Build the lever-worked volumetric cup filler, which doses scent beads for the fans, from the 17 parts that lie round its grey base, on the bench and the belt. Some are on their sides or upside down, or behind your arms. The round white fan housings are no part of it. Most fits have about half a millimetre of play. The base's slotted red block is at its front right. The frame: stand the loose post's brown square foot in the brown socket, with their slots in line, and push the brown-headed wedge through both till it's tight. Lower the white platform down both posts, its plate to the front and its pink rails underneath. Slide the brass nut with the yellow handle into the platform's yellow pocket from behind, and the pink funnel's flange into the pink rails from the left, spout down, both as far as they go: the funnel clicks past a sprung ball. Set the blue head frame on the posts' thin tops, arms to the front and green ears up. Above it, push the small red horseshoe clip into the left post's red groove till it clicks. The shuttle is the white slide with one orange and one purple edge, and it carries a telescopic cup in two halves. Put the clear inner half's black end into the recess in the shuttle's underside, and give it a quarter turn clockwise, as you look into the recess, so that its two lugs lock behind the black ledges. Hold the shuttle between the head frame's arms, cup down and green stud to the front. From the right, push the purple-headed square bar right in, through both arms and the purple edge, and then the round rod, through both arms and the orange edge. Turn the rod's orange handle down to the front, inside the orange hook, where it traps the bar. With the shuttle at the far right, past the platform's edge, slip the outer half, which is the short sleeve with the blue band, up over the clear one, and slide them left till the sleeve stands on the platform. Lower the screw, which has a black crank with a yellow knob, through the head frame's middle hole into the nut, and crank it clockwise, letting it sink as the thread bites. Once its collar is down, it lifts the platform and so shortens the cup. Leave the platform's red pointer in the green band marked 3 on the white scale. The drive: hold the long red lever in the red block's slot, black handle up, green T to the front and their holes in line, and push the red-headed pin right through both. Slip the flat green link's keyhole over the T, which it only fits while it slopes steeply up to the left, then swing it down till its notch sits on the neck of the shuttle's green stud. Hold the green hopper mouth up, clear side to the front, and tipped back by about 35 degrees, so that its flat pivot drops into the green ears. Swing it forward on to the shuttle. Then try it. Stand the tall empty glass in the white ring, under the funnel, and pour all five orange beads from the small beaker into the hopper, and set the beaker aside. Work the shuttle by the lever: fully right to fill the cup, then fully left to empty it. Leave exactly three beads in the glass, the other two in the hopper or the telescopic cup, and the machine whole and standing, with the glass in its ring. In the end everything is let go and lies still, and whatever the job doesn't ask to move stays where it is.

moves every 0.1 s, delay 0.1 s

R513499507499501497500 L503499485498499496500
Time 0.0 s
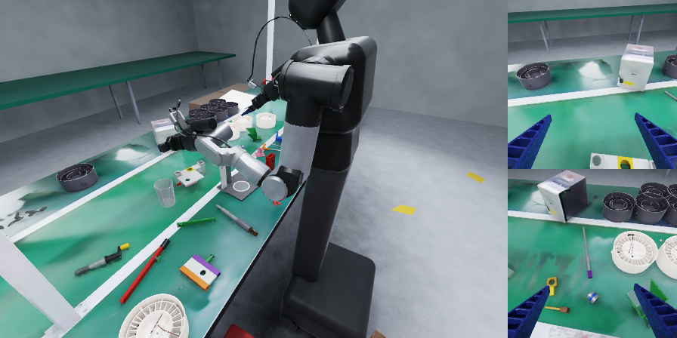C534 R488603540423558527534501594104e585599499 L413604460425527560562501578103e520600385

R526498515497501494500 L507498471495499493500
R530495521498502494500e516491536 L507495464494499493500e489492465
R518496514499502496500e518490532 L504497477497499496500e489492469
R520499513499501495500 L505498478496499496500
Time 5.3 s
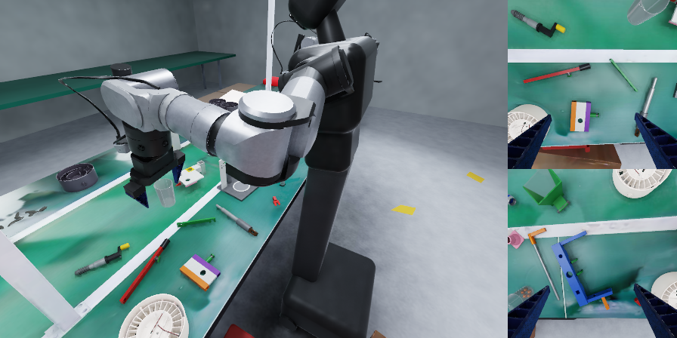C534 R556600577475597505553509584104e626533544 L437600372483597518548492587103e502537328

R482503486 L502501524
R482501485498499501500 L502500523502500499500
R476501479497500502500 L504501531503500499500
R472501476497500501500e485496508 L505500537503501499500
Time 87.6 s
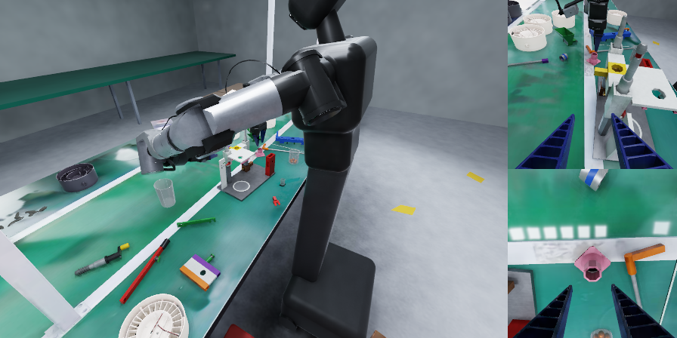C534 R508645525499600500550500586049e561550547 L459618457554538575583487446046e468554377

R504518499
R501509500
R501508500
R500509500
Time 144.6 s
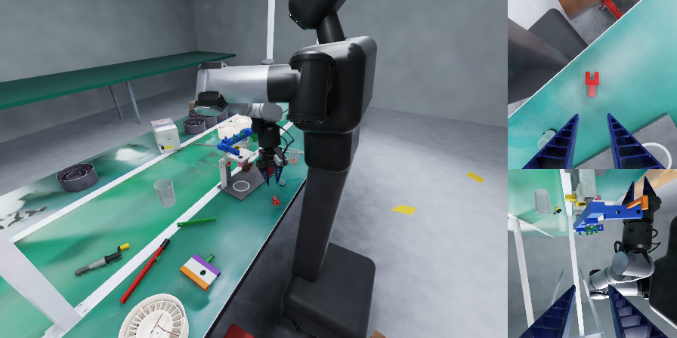C534 R499580512470530410594493466041e578555550 L520643433512594469406501465037e469543417

L501508498
L501507498
L501507498500501500500e501513496
L501507499e501514496
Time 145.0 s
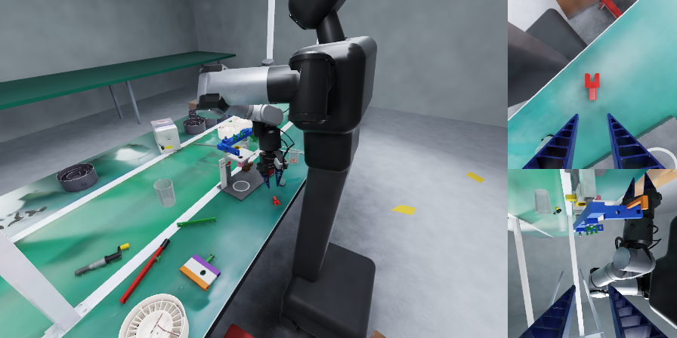C534 R499580512470530410594493466041e578555550 L521646433512594468406501467037e470545417

L502505499
hold
hold
hold
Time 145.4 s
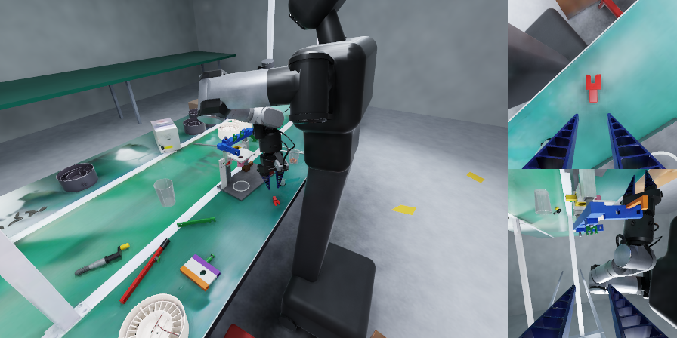C534 R499580512470530410594493466041e578555550 L521648433512594468405501467037e470549416

hold
L500508497
L501515495
L503515494499500500500
L502508496
L501507498e502512494
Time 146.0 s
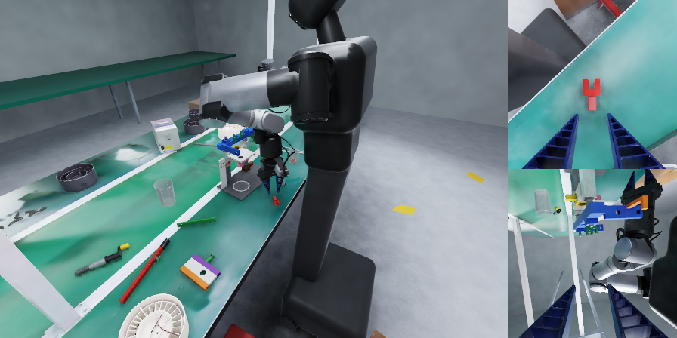C534 R499580512470530410594493466041e578555550 L522653430511594468405500468037e471552415

L501508498e502514492
L502508497
L501507498
L501507498
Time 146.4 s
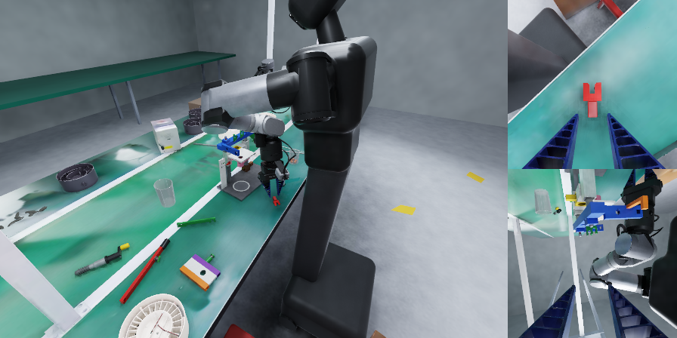C534 R499580512470530410594493466041e578555550 L522656430511594468405500468037e471556414

L501504499
L501503499
L501505499e502509493
L501504499500500500464e501508494
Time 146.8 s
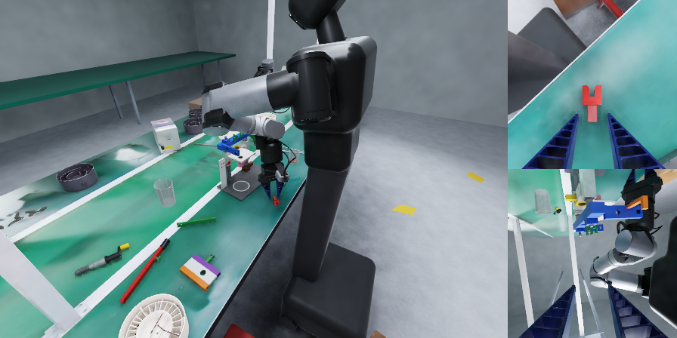C534 R499580512470530410594493466041e578555550 L522658429511594468405500468037e472557413

L500501499500500500464
L499499500500500500479
L499499501500500500490
L499500500500500500490
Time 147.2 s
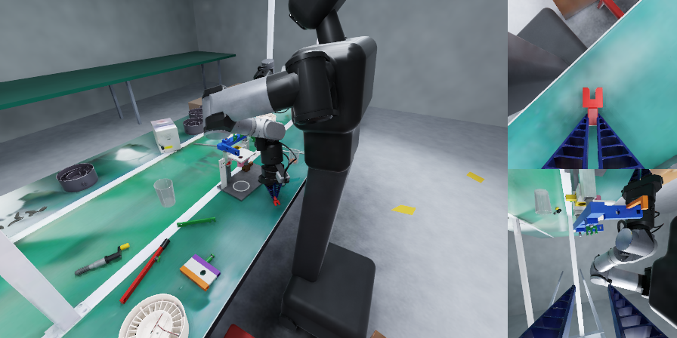C534 R499580512470530410594493466041e578555550 L523659429511594468405500468011e472558412

L499500500500500500490
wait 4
R492502488 L498490501500499500490
R483505476 L498481501500498500490
R481506468 L498476502501498500490
R489504481 L499485501
R489504481 L498484502500498500490
